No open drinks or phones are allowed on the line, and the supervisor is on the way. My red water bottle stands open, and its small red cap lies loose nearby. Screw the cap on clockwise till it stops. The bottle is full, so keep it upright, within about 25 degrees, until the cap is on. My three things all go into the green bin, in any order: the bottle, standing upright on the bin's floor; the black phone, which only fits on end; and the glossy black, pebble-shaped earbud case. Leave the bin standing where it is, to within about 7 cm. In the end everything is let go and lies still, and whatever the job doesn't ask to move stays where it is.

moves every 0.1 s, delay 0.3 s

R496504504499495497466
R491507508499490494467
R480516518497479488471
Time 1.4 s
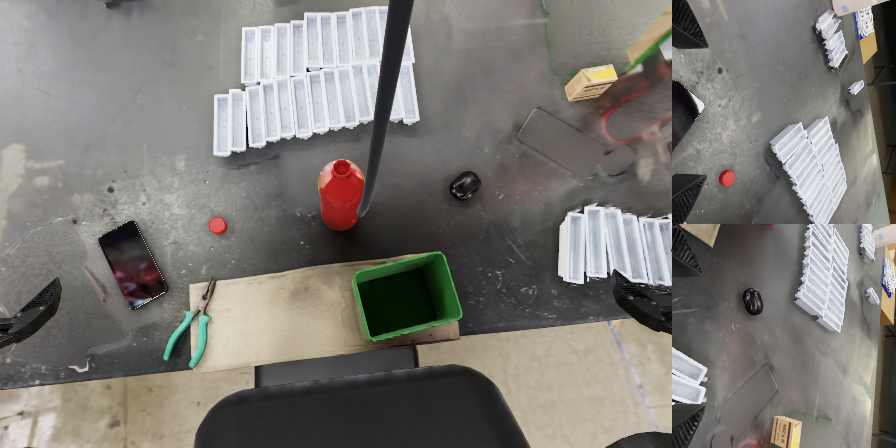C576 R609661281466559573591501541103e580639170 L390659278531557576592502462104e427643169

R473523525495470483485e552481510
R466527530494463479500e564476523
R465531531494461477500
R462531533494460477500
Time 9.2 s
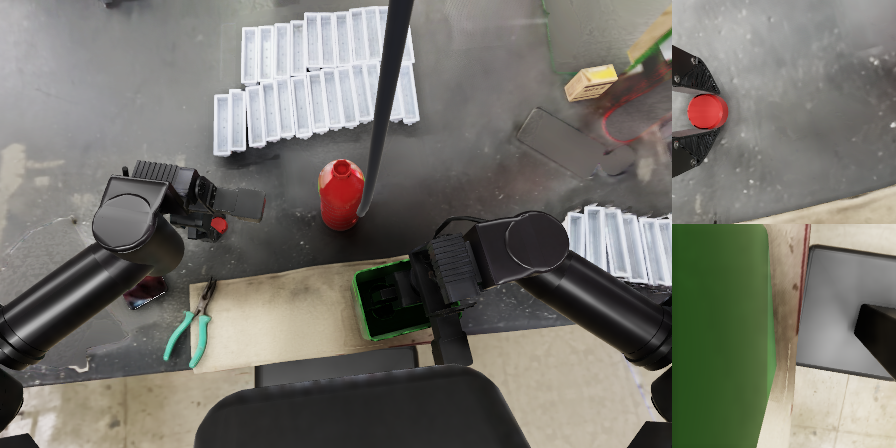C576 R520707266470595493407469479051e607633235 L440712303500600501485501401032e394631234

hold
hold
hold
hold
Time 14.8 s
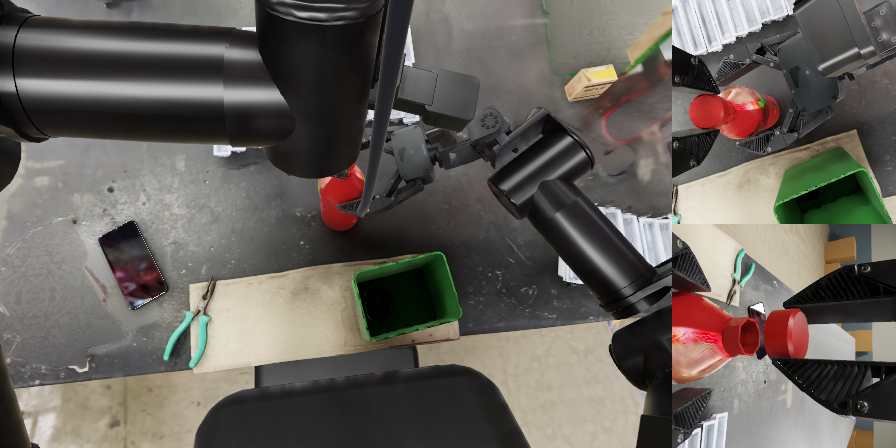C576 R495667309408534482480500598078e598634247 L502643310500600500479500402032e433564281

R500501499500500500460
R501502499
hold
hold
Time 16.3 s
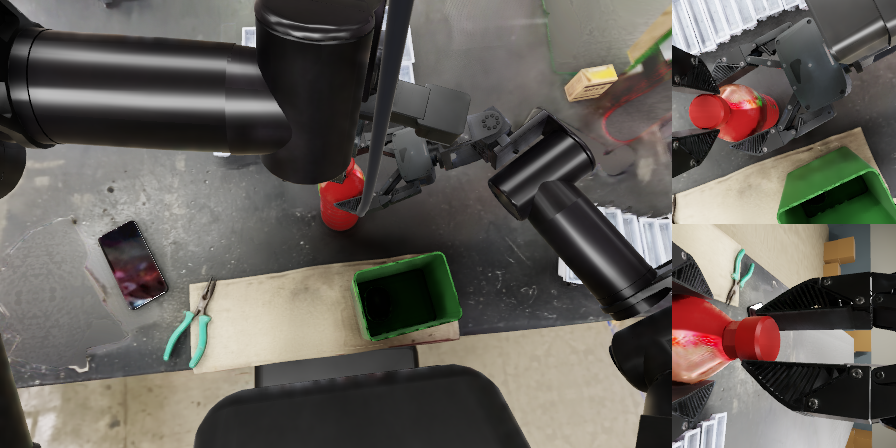C576 R495667309408534482480499598072e598634247 L501649310500600500473500404032e431566282

R498500499 L498501500500546501490
R498500499 L497502500500549501490
R498500500 L497502500500549500490
L498502500499549500490e497519503
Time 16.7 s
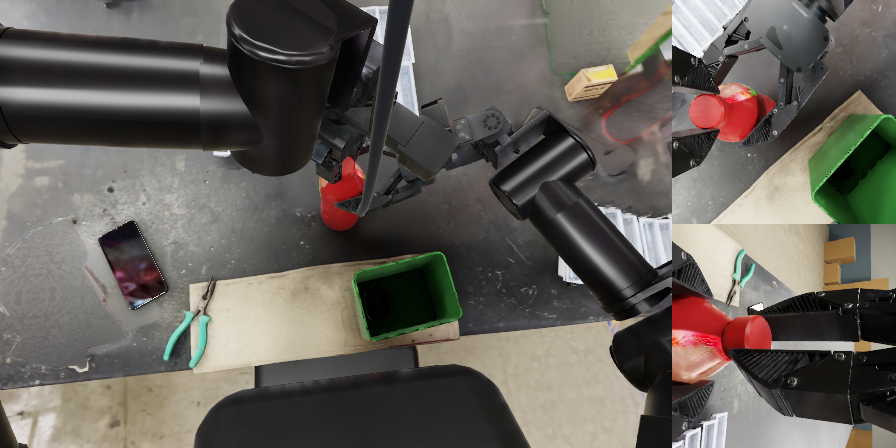C576 R495667309408534482480499598072e598634247 L502650310500600500434500425032e426564280

L498502499499549501490e506524506
L500503499499550500490
L500504499499550500490
L500503499499548501490e532520508
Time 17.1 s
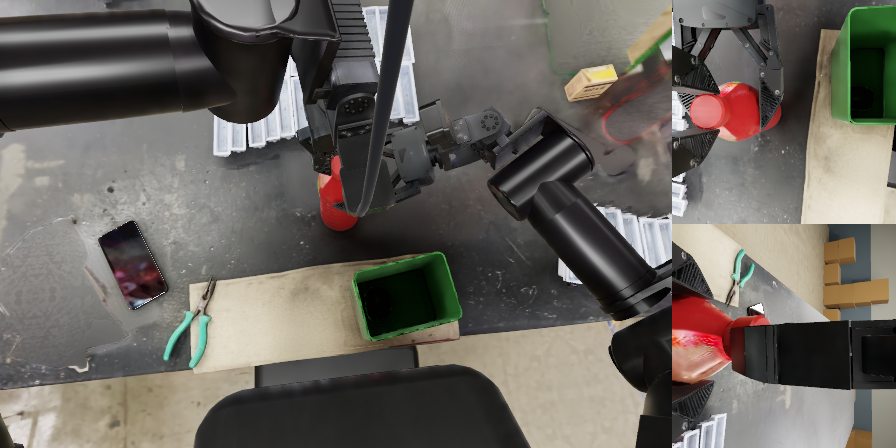C576 R495667308408534482480499598072e598634247 L501650310500600501401500487032e425566280

L500502499499546501490e537522506
R502501501 L501505499499532501490
R502501501 L501504500499519501490
R502501501 L500503500500508500514
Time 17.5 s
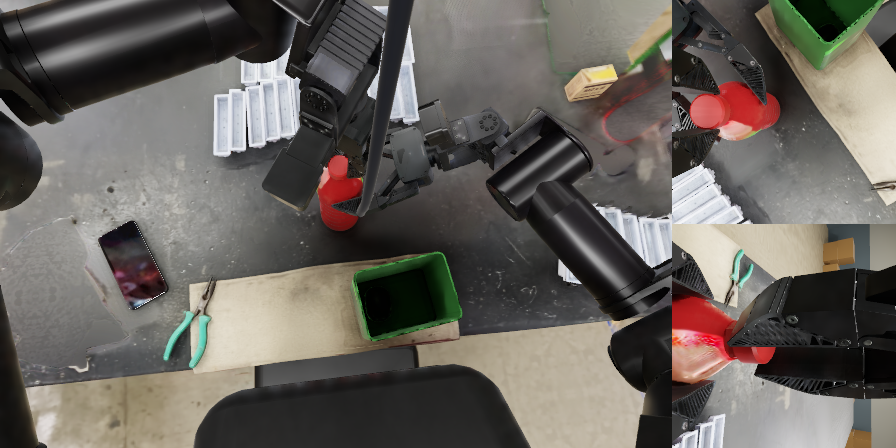C576 R494667308408533481480499598072e597634247 L501650310501600501416500554032e433573283

R502501501 L500502500500502500514
L499502500500500501513
L499501500500500500506
hold
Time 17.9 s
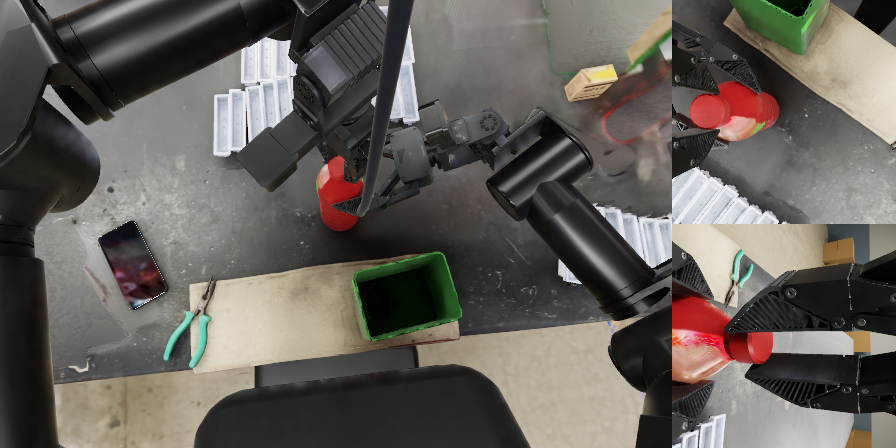C576 R495667308408533481480500598072e597634247 L502650310501600500432500573036e441577284

hold
hold
hold
hold
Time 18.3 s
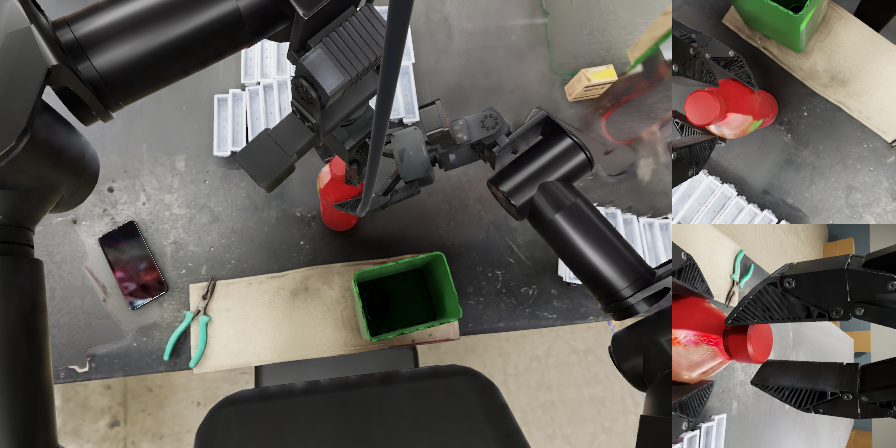C576 R495667308408534481480500598072e598634247 L501651310500600500432500573045e440577284

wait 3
L500500500500494500500
L500500500500488500500
L497500501500475501500
L497499501500464501500
L494499500500458501500
L494499499500455501500e466504495
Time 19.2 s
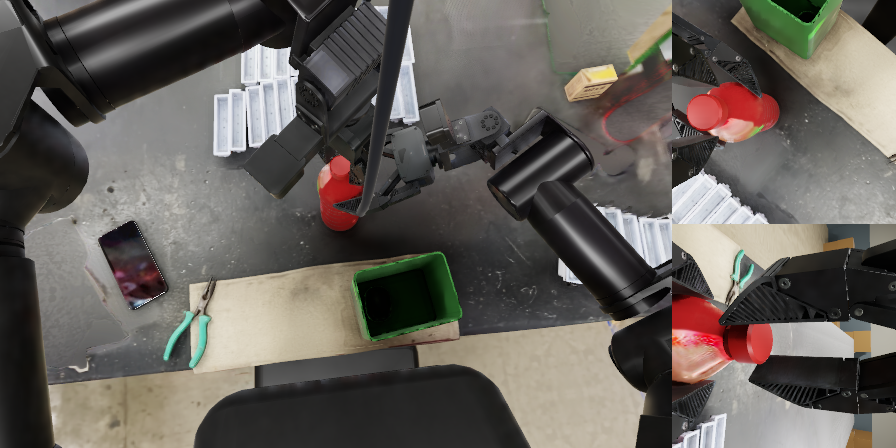C576 R495667308408534481480500598072e598634247 L503651310501600500422501563045e437576284

L495500498500454501500e472508495
L499500495499454499500
L499500495499454500500
L499499496499453500500
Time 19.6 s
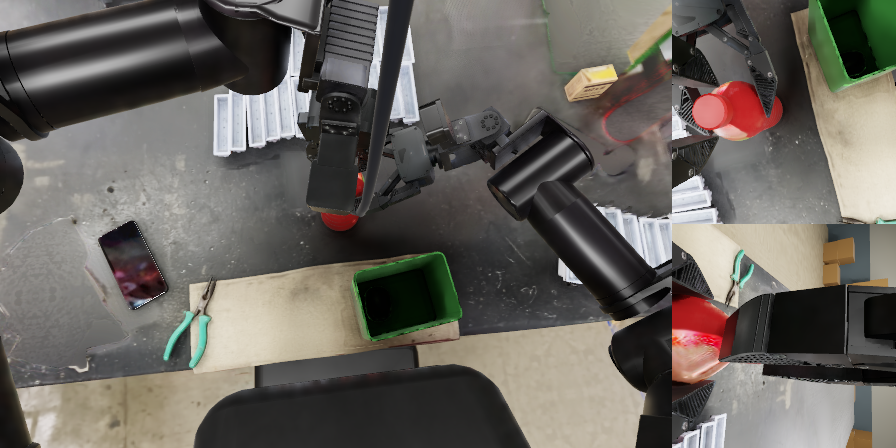C576 R495667308408534481480500598072e598634247 L502650311500600501400500505045e426575282

L500499496500453500500
L501499496500452500500e514509504
L502499495500455500500e520513505
L503501493499457499500
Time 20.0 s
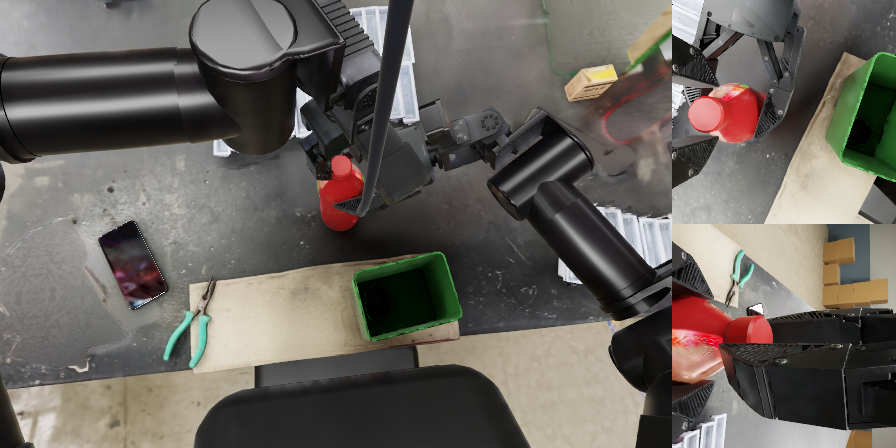C576 R495667308408534481480500598072e598634247 L501651311500600500419500441045e422576281

L505501494499471499500
L505501495499484500500
L503500498499493500500
L502500499
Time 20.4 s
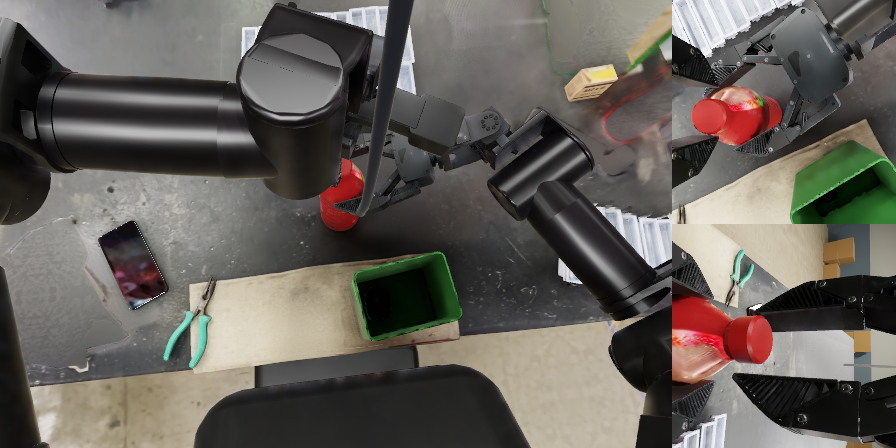C576 R495667308408534481480500598072e598634247 L501650310500600501469501405045e429579283

hold
hold
hold
L500501498500500500460
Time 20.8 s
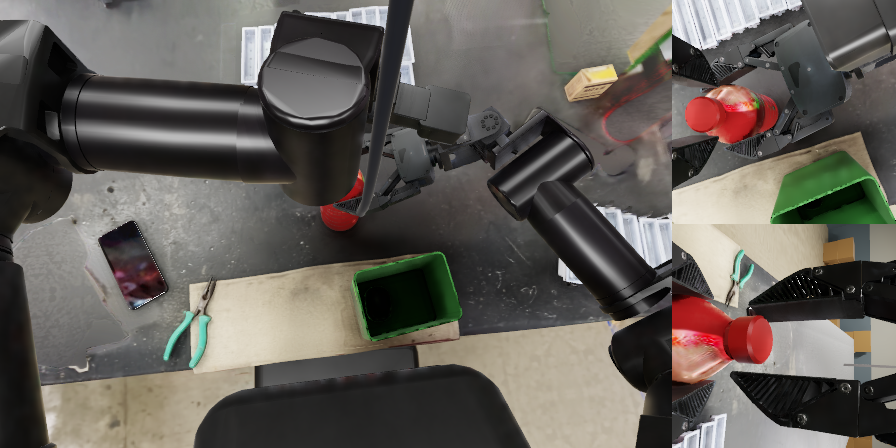C576 R495667308408534481480500598072e598634247 L502650310500600500479500402045e432581283

L499501497500500500460
L499501498500500500464
L499500500500500500469
L499501500500501500469
L499502500500502500469
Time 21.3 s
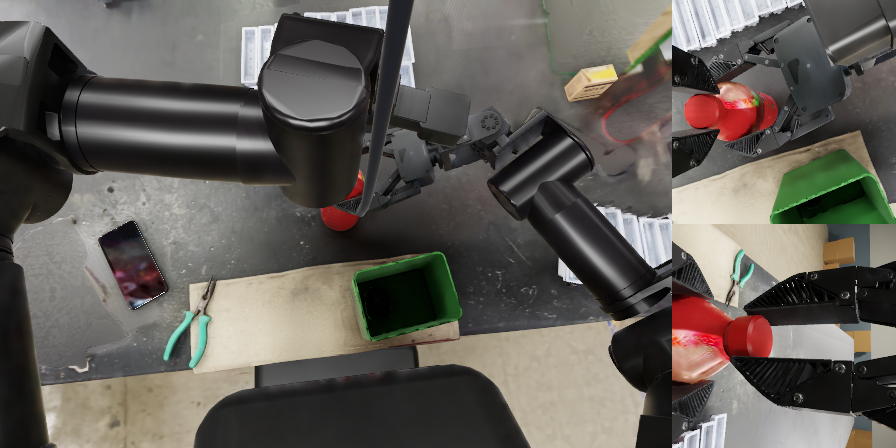C576 R495667308408534481480500598072e598634247 L502650309500600500479500402032e432581283

L499503500500509500490
L500504500500515500490
L499504500500525501490
L498503500500534501490
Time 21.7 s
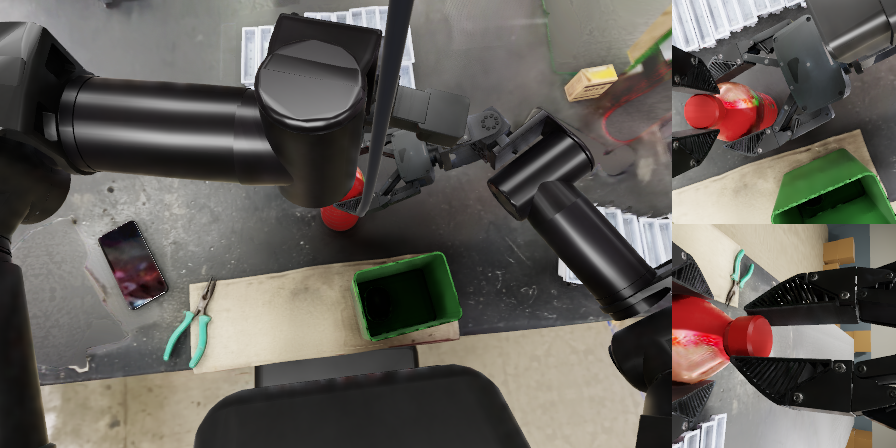C576 R495667308408534482480500598072e598634247 L502650309500600500476500403032e431581283

R498500500 L497503500500538501490
R498500500 L497504500500538501490
R498500499 L497504500500537501490
R498500499 L497503500500537500490
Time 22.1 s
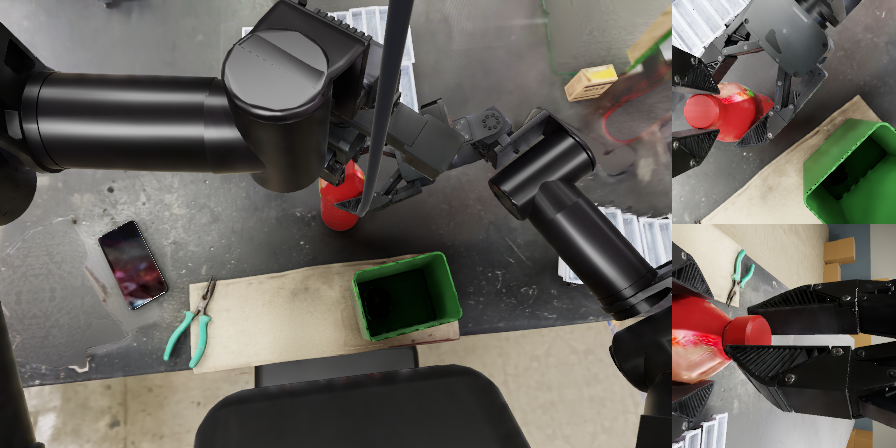C576 R495667309408534482480500598072e598634247 L502650309500600500440501420032e425579282

R498500500 L497504500500538500490
R498500500 L498504500499538501490
R498500500 L498503500499537501490
L499502500500537501490
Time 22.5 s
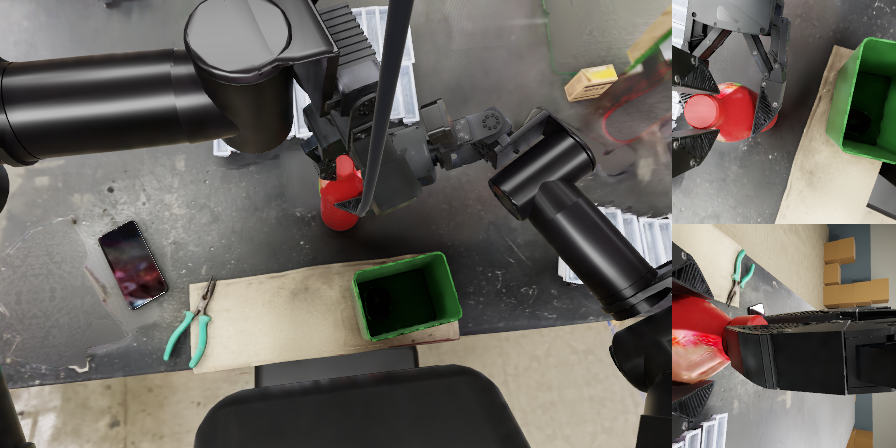C576 R495667308408534482480500598072e598634247 L502651309501600501406501465032e421578281

L499502500500538501490
L500502500500538501490
L501502500500537501490
L501502500500536501490
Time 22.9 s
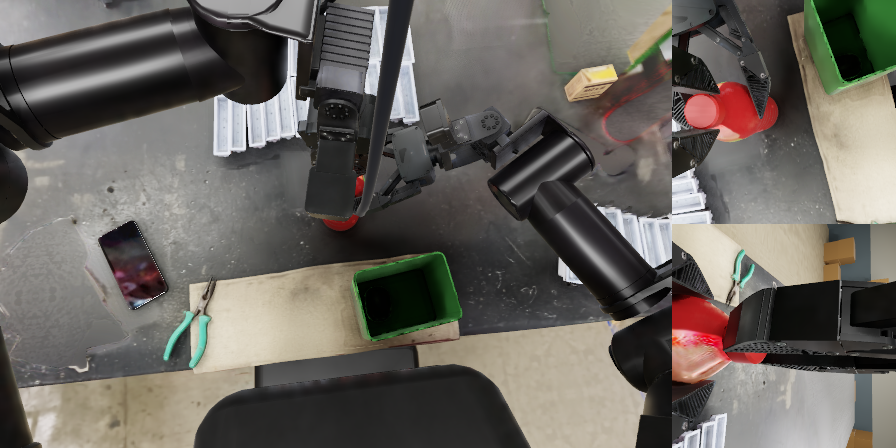C576 R495667308408534481480499598072e598634247 L502651309501600501402501520032e426578282

L502502500500526500490e526508502
L502500500500517500490e518508501
L502500500500508500514
L502500500500502500513
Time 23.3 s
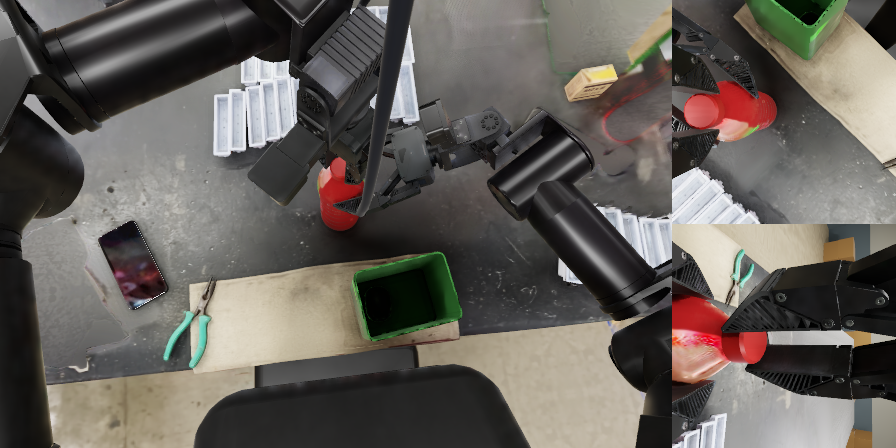C576 R495667308408534482480499598072e598634247 L502651309500600500424500566033e436579284

L501500500500500500512
L500500500500500500505
hold
hold
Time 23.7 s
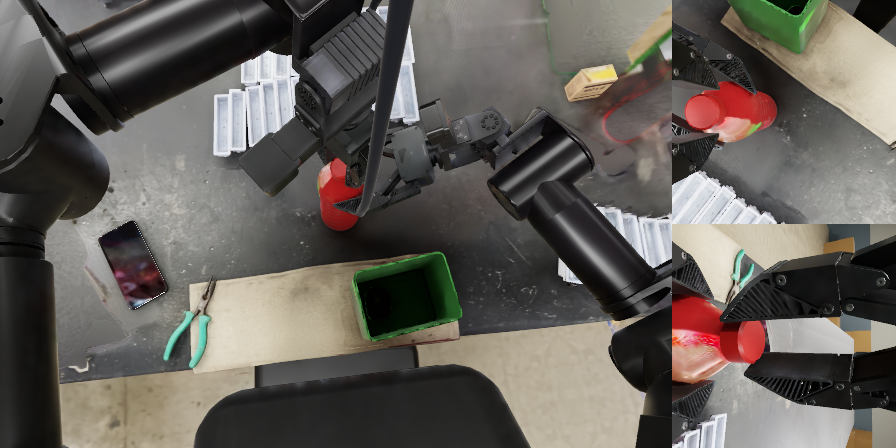C576 R495667308408534482480499598072e598634247 L502652309500600500432500573042e440581284

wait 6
L500500500500493500500
L500500500500487500500
L497500501500474500500
L497500501500462500500
L495501500500455501500
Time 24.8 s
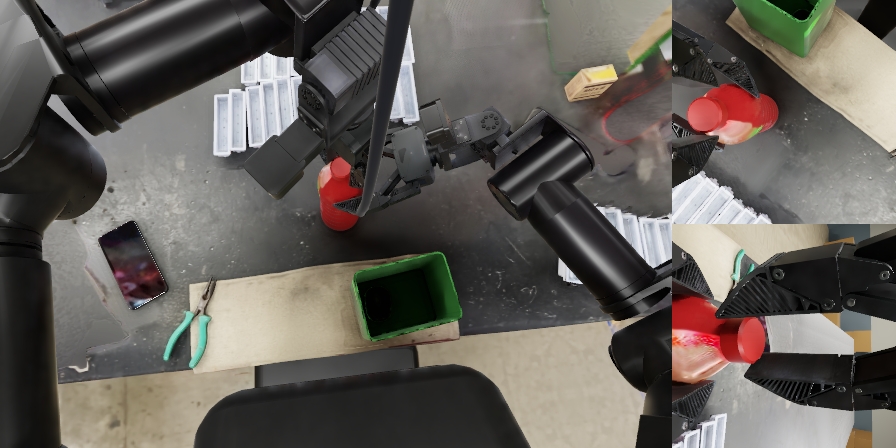C576 R495667308408534482480499598072e598634247 L503652309500600500427500568044e438581284

L495501498500453501500
L495500497500452500500
L496500497499451500500
L497500497499451500500
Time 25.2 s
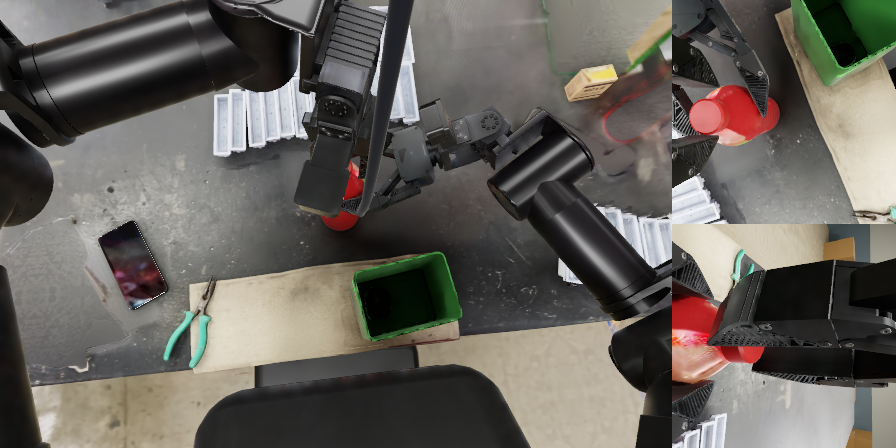C576 R495667308408534482480499598072e598634247 L503652310500600501402500519044e427580282

L498500497500452500500
L499500497500462500500
L501500496500473500500
L502500497500487500460
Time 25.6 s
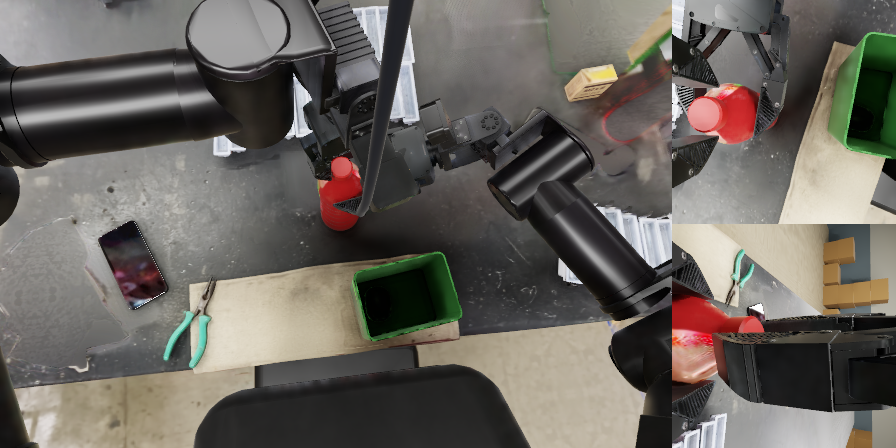C576 R495667308408534482480499598072e598634247 L502652310500600500412500453044e421580281

L502500497500495500460
L501500499500499500465
L501501499500502500469
L501501499500511500469
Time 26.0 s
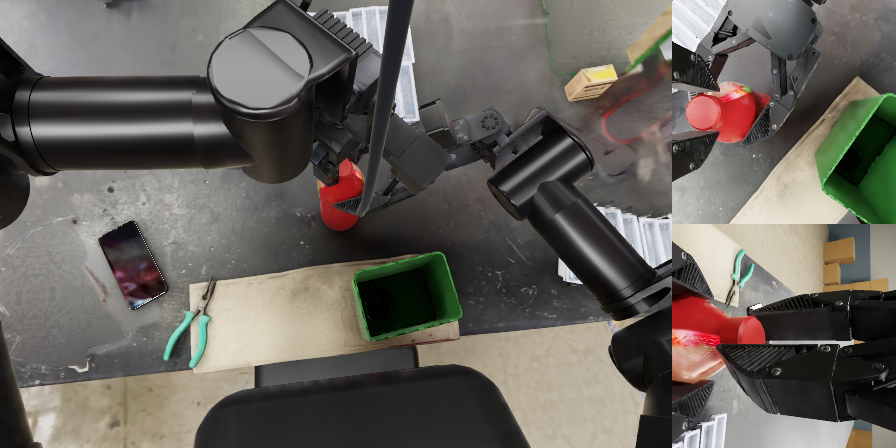C576 R495667308408534482480499598072e598634247 L502652310500600501432500426034e423580281

L501502499500519500469
L500501500499532500490
L499501500499542500490
L499501500500547500490
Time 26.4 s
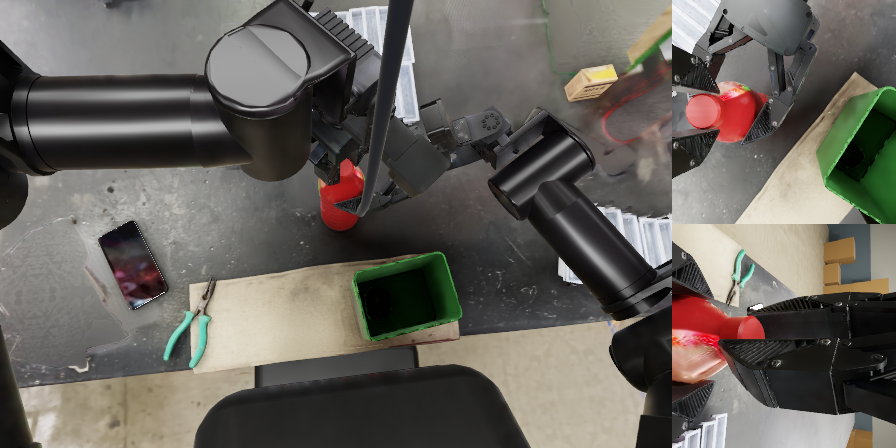C576 R495667308408534482480499598072e598634247 L502652310500600501426500433032e422580281

L499501500500548500490
L499501499500550501490
L500501500500551501490
L500501500500550501490
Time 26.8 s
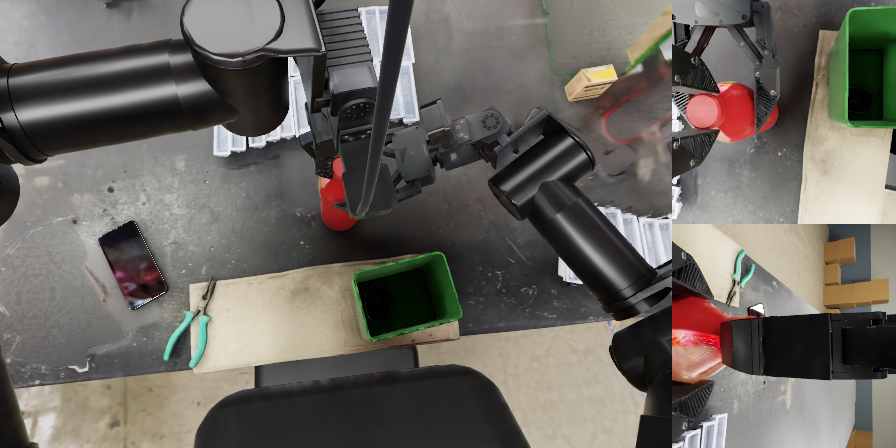C576 R495667308408534481480499598072e598634247 L502652310501600501401501486032e422580281

L500501500500548501490
L501501501500534501490
L502501501500521500490
L501501500500510500490
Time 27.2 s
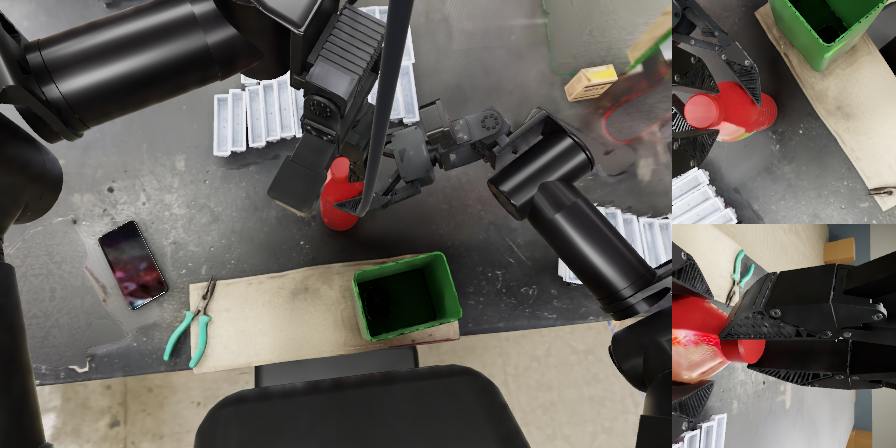C576 R495667308408534481480499598072e598634247 L502652309501600500415500552033e432580283

hold
hold
hold
hold
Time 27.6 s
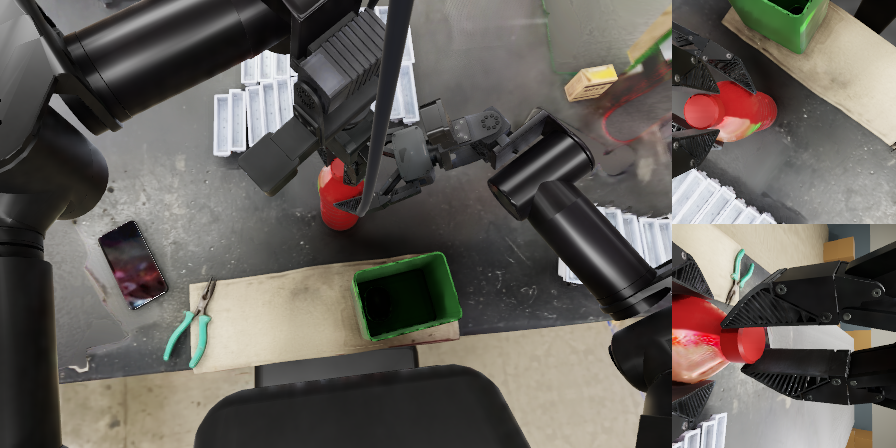C576 R495667309408534482480500598072e598634247 L502652309500600500432500573032e440581284

L500501500500500500519
L500501500500500500519
L500491500500500500517
L500481500500500500508
L491483499501499500540
L483490496501498500540
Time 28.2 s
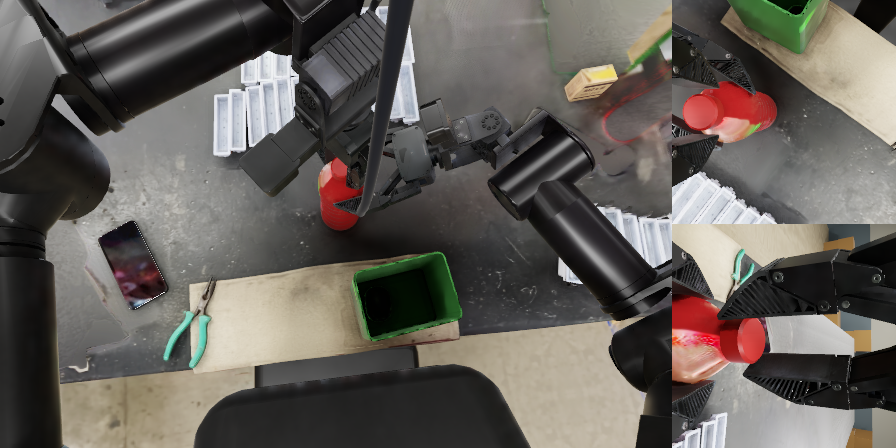C576 R495667309408534482480500598072e598634247 L502652309500600500432500573046e440581284

R499497499 L466508487501495500540
R499493499 L454521481501493500522
R500474498 L443531475500489499510
R500455497 L441534473500485498500
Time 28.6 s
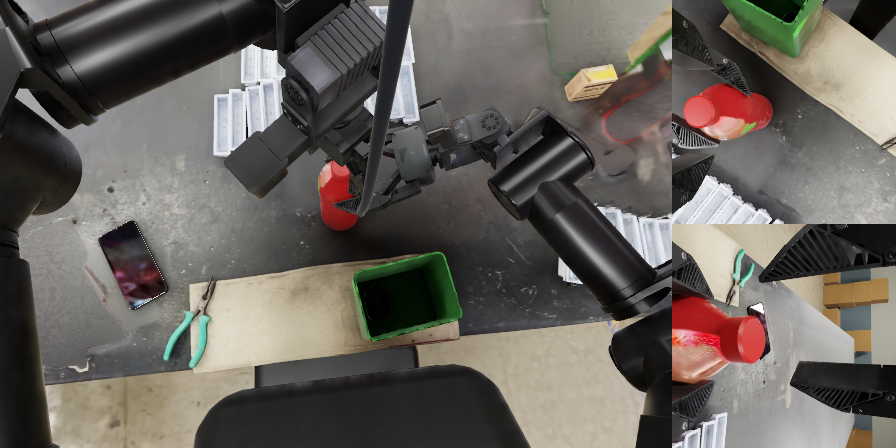C576 R495667309408534482480500598072e598633247 L498648307501600500431500572082e433578283

R500430496502499502490 L438536472500482499500
R501419493503499502490 L437536472499480499500
R503415489504500502490e516483500 L437536473499478499500
R505417485503500502490e514485500 L437536474499476500500e443523440
